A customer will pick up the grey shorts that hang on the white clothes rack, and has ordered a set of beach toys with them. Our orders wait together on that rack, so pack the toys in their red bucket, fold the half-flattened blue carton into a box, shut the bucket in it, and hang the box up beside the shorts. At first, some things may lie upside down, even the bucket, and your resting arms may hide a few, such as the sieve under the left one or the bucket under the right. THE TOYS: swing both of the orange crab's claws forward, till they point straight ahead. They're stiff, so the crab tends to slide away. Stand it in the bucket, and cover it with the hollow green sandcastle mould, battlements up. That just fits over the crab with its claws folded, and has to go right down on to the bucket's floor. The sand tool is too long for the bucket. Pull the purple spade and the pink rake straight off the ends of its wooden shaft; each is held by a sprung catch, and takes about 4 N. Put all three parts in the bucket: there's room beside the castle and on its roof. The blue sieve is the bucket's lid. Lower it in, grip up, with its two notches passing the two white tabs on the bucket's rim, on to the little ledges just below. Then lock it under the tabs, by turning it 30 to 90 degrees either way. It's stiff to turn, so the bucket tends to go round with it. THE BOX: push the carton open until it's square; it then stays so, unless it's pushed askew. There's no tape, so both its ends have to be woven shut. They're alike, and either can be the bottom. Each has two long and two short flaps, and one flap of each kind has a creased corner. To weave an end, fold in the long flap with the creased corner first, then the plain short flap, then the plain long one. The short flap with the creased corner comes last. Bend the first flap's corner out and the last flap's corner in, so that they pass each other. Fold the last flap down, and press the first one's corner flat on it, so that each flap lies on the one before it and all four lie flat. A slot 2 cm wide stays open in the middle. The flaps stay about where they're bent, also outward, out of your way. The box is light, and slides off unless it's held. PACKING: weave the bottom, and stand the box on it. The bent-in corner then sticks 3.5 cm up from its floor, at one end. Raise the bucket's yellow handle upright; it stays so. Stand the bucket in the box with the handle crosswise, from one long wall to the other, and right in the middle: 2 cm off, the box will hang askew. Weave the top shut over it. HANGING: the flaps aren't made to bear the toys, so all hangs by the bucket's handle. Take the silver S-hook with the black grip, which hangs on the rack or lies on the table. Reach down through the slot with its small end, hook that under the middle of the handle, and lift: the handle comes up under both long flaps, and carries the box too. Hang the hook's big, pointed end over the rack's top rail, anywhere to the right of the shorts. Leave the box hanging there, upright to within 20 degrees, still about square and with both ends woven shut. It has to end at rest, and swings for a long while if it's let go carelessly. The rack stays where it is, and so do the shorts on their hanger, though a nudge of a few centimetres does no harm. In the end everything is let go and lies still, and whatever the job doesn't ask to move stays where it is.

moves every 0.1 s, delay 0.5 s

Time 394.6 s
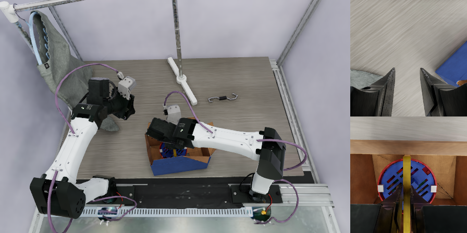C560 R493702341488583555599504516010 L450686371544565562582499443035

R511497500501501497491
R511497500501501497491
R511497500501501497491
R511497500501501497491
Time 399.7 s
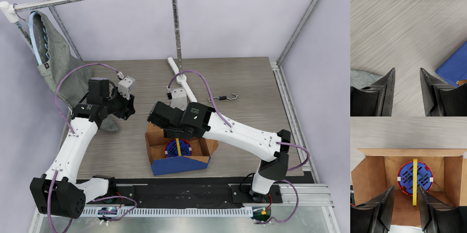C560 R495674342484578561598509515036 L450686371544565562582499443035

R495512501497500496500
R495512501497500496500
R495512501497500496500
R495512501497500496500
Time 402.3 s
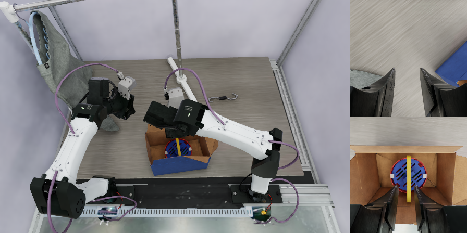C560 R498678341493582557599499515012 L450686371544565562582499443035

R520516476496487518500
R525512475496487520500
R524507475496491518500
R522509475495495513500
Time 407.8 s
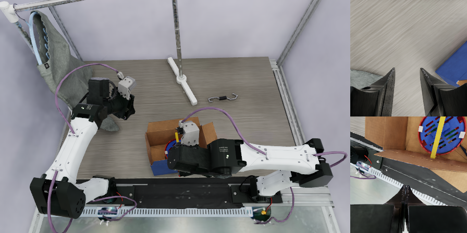C560 R497679309456578545589532531000 L450686371544565562582499443035

hold
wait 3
R496514499
R493528499500500502500
R492539499
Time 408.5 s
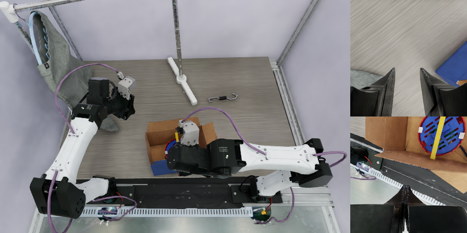C560 R497679309457577546590532531000 L450686371544565562582499443035

R496533499
R496513499500499502500
R490496509500498505500
R488491519499496505500
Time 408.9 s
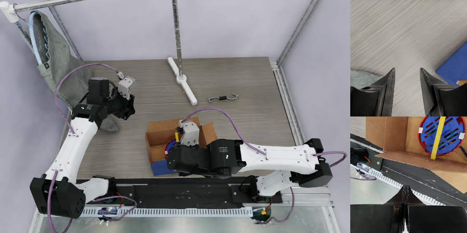C560 R497680309456577546590532531000 L450686371544565562582499443035

R489497528499496503500
R490504532499495502500
R489510528499494501500
R489516526499493501500
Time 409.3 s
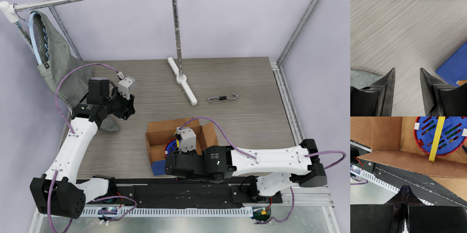C560 R496689309458578547590530531000 L450686371544565562582499443035

R489522527498494500500
R490525528498494500500
R492525520499497501500
R494525512500499502500
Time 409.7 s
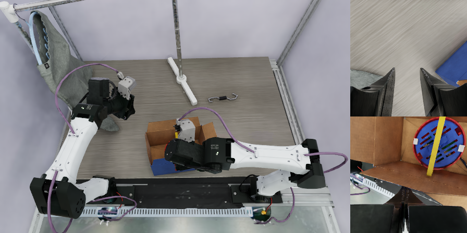C560 R495688318457577548590531530000 L450686371544565562582499443035

R497526504
R498527503
R501522502499499500500
R503516501498499498500
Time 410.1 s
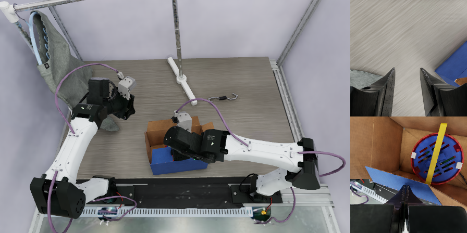C560 R492692328456577547590532531000 L450686371544565562582499443035

R507495499498499496500
R510477499497499495500
R509459498495502497500
R506447499493505501500
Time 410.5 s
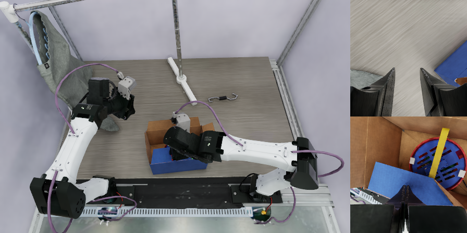C560 R491697328455575548589534531000 L450686371544565562582499443035

R497455501492508502500
R488468503492509500500
R475488505492508499500
R468501506492508499500
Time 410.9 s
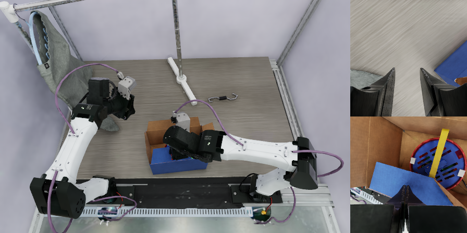C560 R491693328455576548589533531000 L450686371544565562582499443035

R471507506494506500500
R468505507494507502500
R464501507495506503500
R466498506496506504500
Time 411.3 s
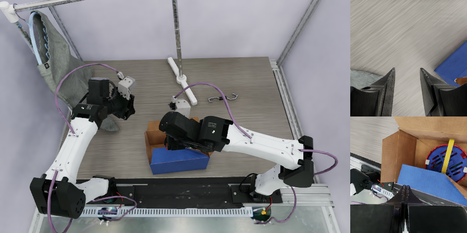C560 R486675330454574548589540524000 L450686371544565562582499443035

R464503506496505503500
R465508505495506502500
R469507504496505503500
R477521503497502503500
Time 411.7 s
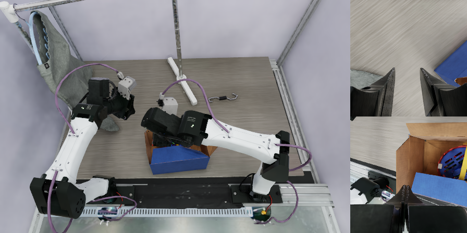C560 R475676332457577547590540515000 L450686371544565562582499443035

R487534501499499502500
R490532501500498503500
R493518500501498503500
R494496500501498506500
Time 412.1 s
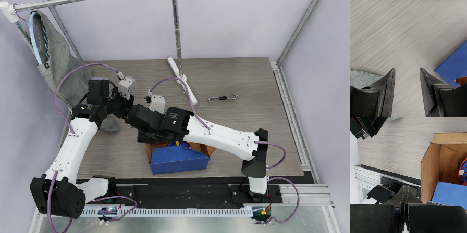C560 R463676335457577547589545509000 L450686371544565562582499443035

R504487501501496507500
R516490501501495505500
R528493502501495504500
R531492502500495505500
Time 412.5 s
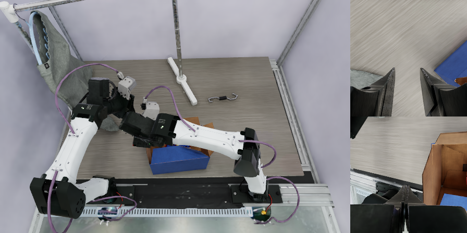C560 R460689335461580546591541506000 L450686371544565562582499443035

R531498504500496505500
R529506505499496504500
R527511504499496503500
R527512503499495503500
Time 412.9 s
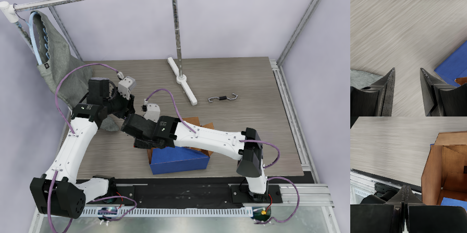C560 R461690335459578547590542508000 L450686371544565562582499443035

R518513503499497504500
R513517503499499503500
R506521502
R504525501
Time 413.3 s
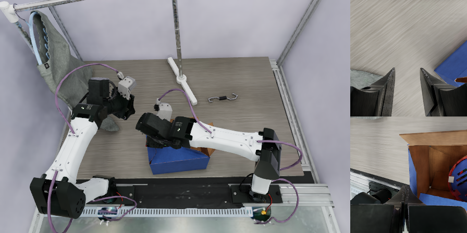C560 R471691337458577547590544509000 L450686371544565562582499443035

R505519500498499499500
R507513499
R510494497497496496500
R511475495496494495500
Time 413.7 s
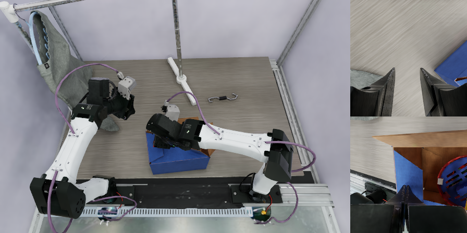C560 R475695338456576548588546509000 L450686371544565562582499443035

R511459495494487496500
R507447495493480499500
R512455503491475500500
R518467507490472499500
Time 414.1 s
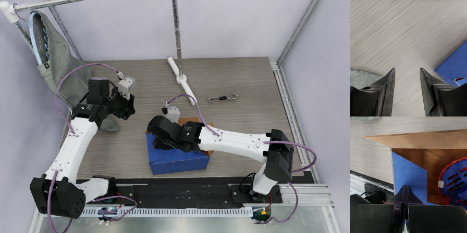C560 R475697338454575548587548509000 L450686371544565562582499443035

R523486516490471499500
R524499520490471499500
R519505514491473500500
R516504514492473502500
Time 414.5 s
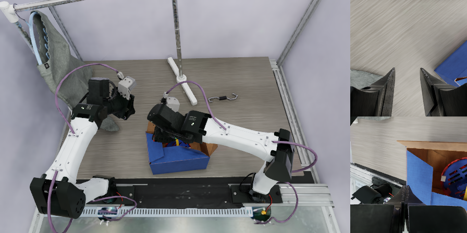C560 R476682339450575544586549515000 L450686371544565562582499443035

R512499512493474505500
R512496513494475506500
R509495508495480506500
R507498504496485505500
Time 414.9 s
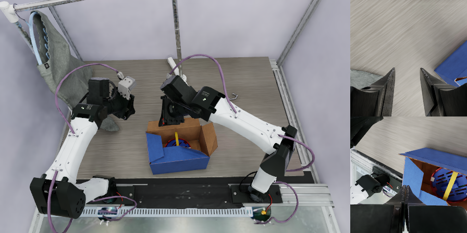C560 R483675349444578530583549526000 L450686371544565562582499443035

R504500501496489505500
R504500503497492505500
R504499507498494505500
R503499507498495505500
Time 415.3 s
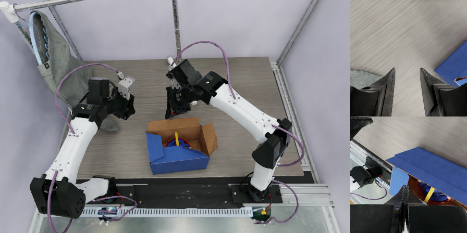C560 R488676357441579517578551536000 L450686371544565562582499443035

R501498506498495505500
R501498505498495505500
R501498505498495505500
R501498504498495505500
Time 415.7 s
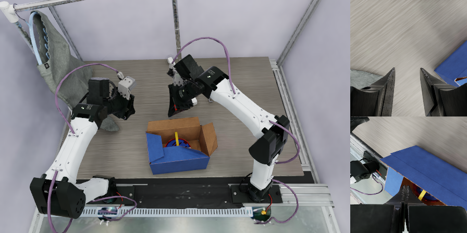C560 R490678360440579512576552540000 L450686371544565562582499443035

R500497502498495505500
R499496500498495505500
R498495498498495505500
R498494497498496505500
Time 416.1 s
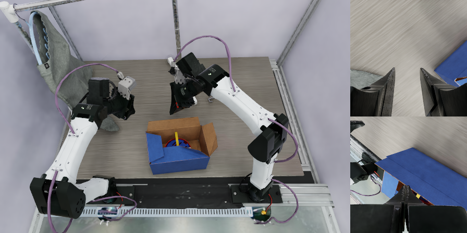C560 R491679362440579512576552540000 L450686371544565562582499443035

R498495497498496505500
R498495497498496505500
R498495497498496505500
R498495497498496505500
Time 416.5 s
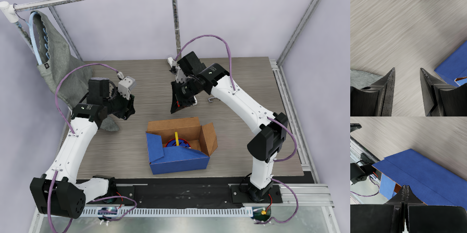C560 R492679364440579512576552540000 L450686371544565562582499443035

R498495497498496505500
R498495497498496505500
R498496498498496505500
R498497498498497504500
R498498498499498503500
R498499498
R498499499
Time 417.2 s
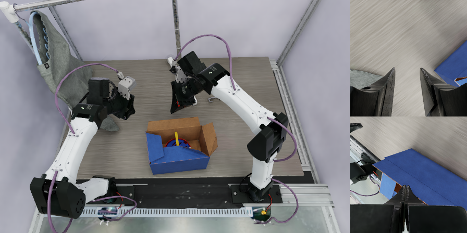C560 R492679364439579511575552541000 L450686371544565562582499443035

R498499499
R498499499
R498499499
hold
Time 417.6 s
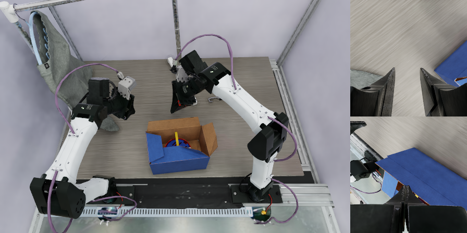C560 R492678364437577509573555541000 L450686371544565562582499443035

hold
hold
hold
hold
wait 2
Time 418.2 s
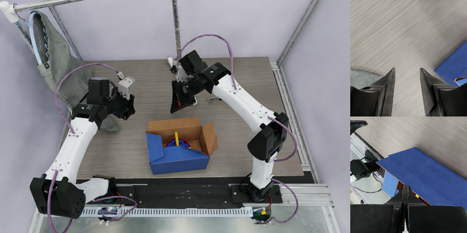C560 R492678363436577508572556541000 L450686371544565562582499443035

hold
R500509502505495499500
R500517505510491499500
R500521505513487498500
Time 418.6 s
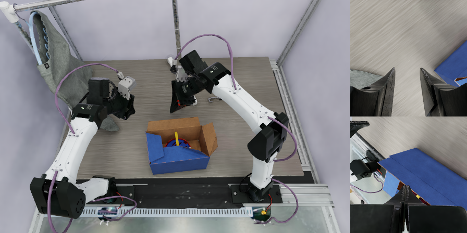C560 R491678363436576508572556541000 L450686371544565562582499443035

R499519505516485498500
R498513505517486499500
R498514506516486500500
R499508503510492500500
R499498499506496501500
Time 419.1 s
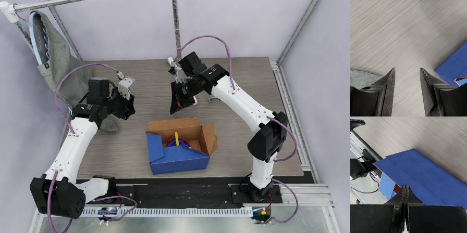C560 R492683364437577507570553548000 L450686371544565562582499443035

R500491491504501501500
R501490482503503501500
R503491473502503501500
R503490470503503501500
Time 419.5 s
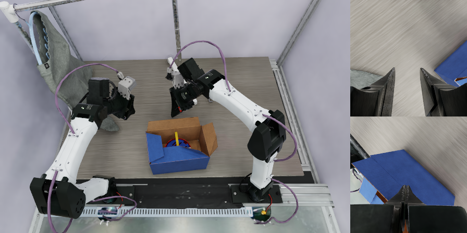C560 R492690365437577507564548560000 L450686371544565562582499443035

R504495471503504501500
R504502472502504500500
R503503479500502499500
R502501488500500499500
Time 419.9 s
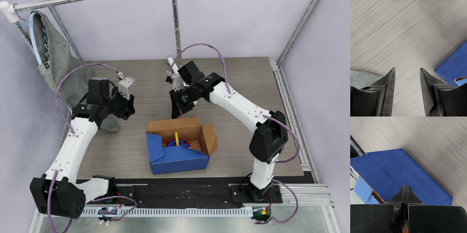C560 R492691363437577507563546562000 L450686371544565562582499443035

R506486497499498498500
R510472502498496498500
R517456501498496498500
R522449500498497499500
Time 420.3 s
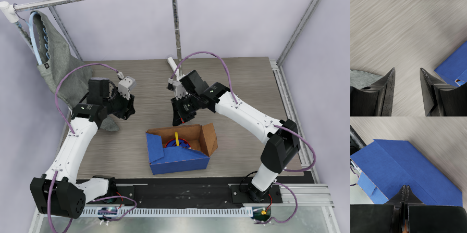C560 R494690354435575509562546563000 L450686371544565562582499443035

R535468490496499497500
R544486481494499495500
R540498478494499495500
R543500475496499497500
